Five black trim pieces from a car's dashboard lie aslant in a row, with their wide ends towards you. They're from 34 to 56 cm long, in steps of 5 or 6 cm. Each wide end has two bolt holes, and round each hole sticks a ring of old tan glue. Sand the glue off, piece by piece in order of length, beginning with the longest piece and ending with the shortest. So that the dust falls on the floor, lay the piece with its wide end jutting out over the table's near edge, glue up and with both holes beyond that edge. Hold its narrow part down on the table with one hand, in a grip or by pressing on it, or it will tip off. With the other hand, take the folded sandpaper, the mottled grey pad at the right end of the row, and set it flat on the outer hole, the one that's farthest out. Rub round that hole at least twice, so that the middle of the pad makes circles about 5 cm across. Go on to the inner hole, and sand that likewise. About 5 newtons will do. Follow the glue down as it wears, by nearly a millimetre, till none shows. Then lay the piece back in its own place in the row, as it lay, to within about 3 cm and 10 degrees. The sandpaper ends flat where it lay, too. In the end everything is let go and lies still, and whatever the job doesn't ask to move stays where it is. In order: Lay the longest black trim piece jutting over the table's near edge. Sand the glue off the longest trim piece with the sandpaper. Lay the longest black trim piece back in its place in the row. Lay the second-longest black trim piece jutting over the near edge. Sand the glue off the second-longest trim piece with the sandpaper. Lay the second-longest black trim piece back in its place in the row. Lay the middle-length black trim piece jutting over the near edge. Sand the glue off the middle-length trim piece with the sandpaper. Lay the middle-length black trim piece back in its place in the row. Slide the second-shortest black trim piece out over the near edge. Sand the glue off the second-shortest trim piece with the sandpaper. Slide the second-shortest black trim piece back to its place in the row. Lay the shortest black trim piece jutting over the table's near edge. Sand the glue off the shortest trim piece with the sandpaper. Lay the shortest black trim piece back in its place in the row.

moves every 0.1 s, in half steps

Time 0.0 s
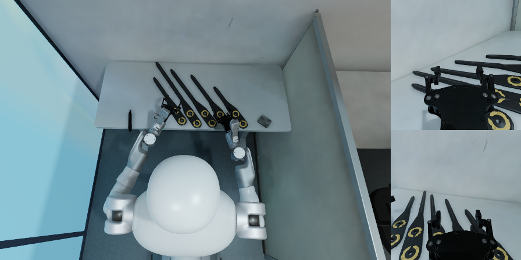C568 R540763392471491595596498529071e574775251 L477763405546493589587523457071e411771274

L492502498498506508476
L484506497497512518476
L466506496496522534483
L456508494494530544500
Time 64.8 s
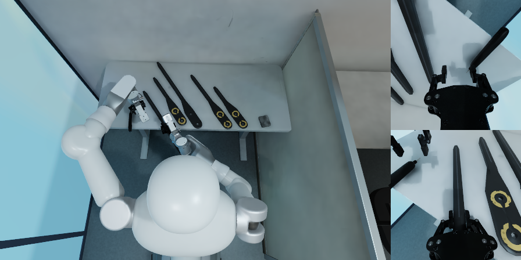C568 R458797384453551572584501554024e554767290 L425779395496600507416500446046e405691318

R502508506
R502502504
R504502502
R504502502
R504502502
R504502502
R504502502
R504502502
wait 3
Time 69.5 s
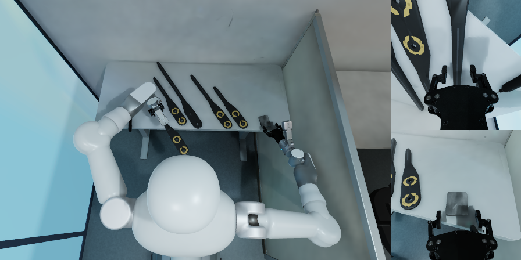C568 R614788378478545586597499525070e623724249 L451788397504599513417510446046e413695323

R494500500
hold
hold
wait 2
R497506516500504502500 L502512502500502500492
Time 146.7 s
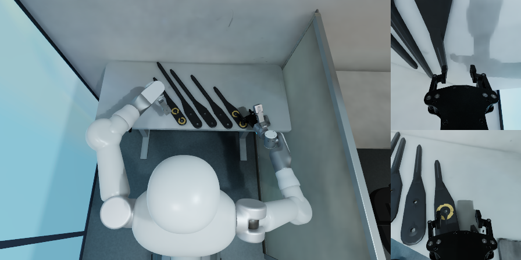C568 R581788397468547582593500536070e613743265 L451783425490588547418519446046e424699326

R619504430500512500500e536462420 L575524563524496501500
R621504430502514500500 L556520539516500503500
R617504432502512498500 L523510521508500502500
R609508435500510498500 L508508504
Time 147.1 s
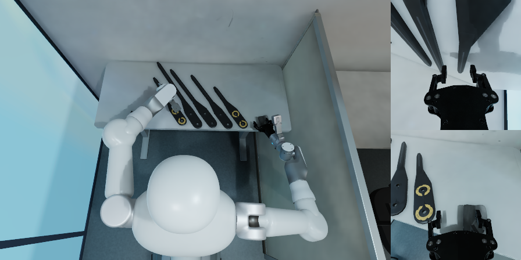C568 R604788384475545586596500528070e620734252 L461786432489583555419524447046e434705328

R586504452500508498500 L498504500
R560506465498506498500
R529504483
R512502495 L500504498
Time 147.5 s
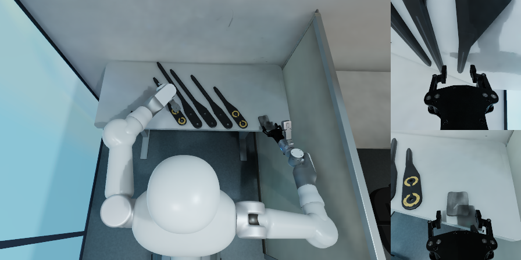C568 R614788378478546586597500525070e622727248 L461786432489582555419524447046e434706328

hold
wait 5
L498518502500500500492
L498538502500500500492
L500546500500500500494
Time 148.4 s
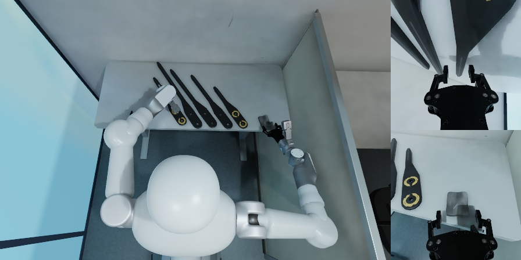C568 R614788378478546586597500525070e622727248 L460791432489583555419525447039e435708328

L502542500
L500526502
L502514500
L502506500
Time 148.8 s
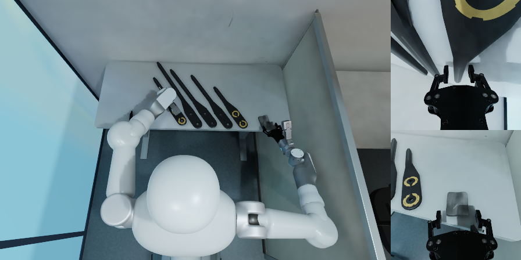C568 R614788378478546586597500525070e622727248 L460796432489583555419525447039e437712328

L502506502
L502506502
L502506500
L502506498
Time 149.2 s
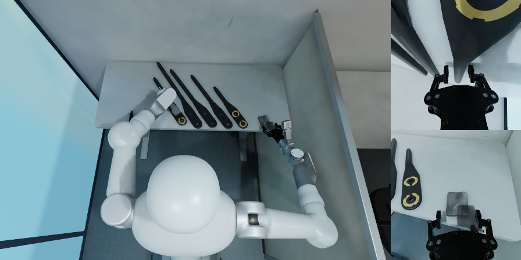C568 R614788378478546586597500525070e622727248 L460796433489582556419525447039e437713328

L502506498
L502506498
L502506498
L502506496
L502506496
L502506496
L502506496
L502506496
L502506496
L502506496
L502506496
L502506496
L502502496
L502498496
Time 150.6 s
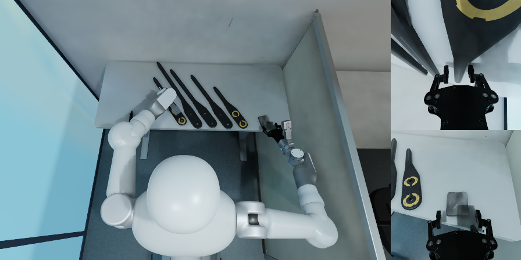C568 R614788378478546586597500525070e622727248 L460796433489582556419525447038e437713328

L502498496498500500473
L502500498500500500473
L502498500500500500482
L502498502500500500488
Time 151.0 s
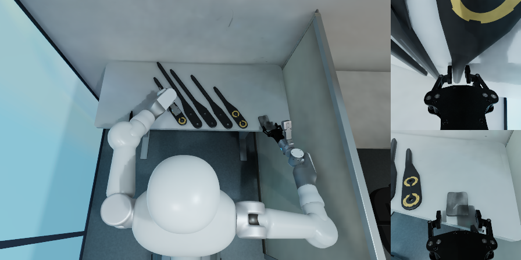C568 R614788378478546586597500525070e622727248 L460797432489582555419524447025e437713328

L500498502500500500488
L500498500500500500488
hold
hold
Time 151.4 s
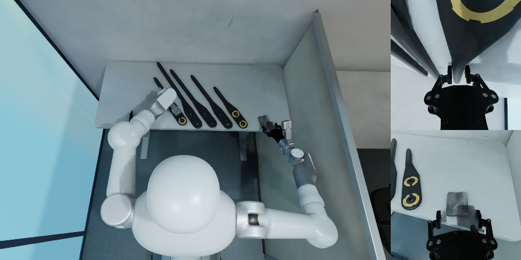C568 R614788378478546586597500525070e622727248 L460797432489583555418524448025e436712328

L500492492
L499484484
L500486454
L499490426
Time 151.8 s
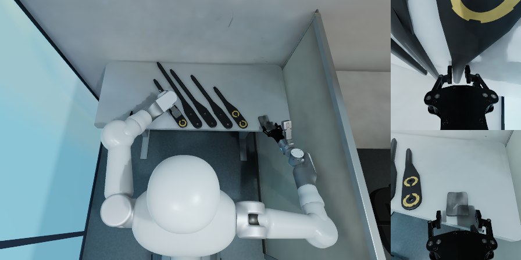C568 R614788378478546586597500525070e622727248 L461795425489583555419524447025e430707328

L498496406
L498494406
L499494404
L501494404e439484479
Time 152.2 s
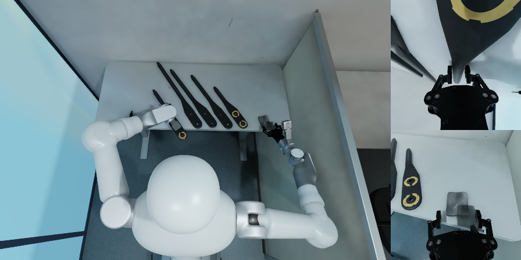C568 R614788378478546586597500525070e622727248 L461795408489583555419524447025e418700325

L500494412e445492481
L502496422500502498490
L502504454
L499512484
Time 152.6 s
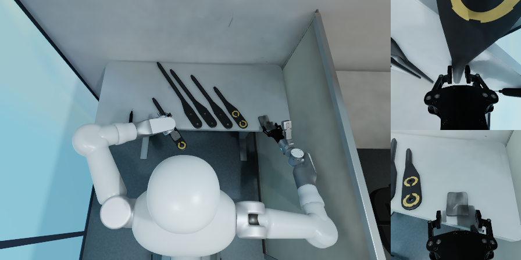C568 R614788378478546586597500525070e622727248 L461796393489583555418524448025e410698322

L500510498
L502504500
hold
hold
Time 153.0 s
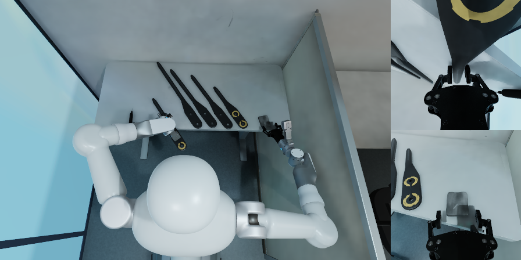C568 R614788378478546586597500525070e622727248 L461796393489583555418524448025e410699322

L502500500502502500515
L502498500502502500515
R495504516502502502500 L500496500500500500512
R492510534 L498496500
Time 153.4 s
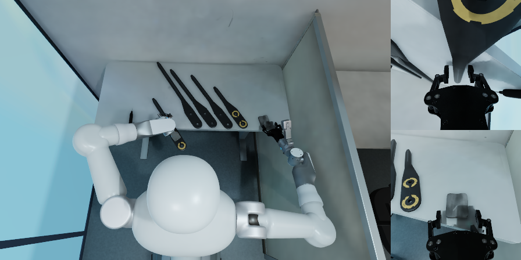C568 R613789380479545587597500524070e621730249 L461796393489582556418524448038e410699322

R484518553504504502500 L494498508492500498500
R481516567506506502500 L491500514484502497500
R485522555504504502500 L479500531472504491500
R492522540 L470502543461506488500
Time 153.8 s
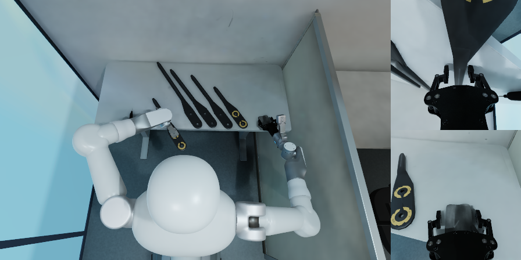C568 R611793391481543588598500522070e616741256 L459797396495591541417519448038e411699322

R495526524 L462502552457504488500
R495526516 L468502552457504488500
R498518506 L482500543469504489500
R498508502 L487502531480502493500
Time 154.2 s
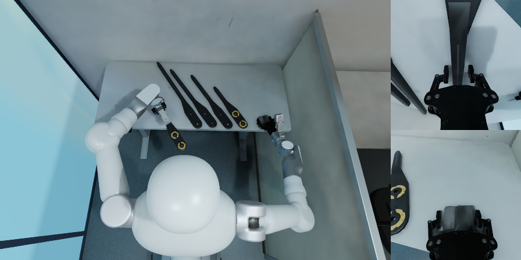C568 R610797393481543588598500521070e613744260 L453797404504599515416511447038e419705326

R500502500500500500470 L497506512490500498473
R498502500500500500470 L500506506498498500473
R500502500500500500480 L502504500500500500482
R500502500500500500483 L500502500500500500488
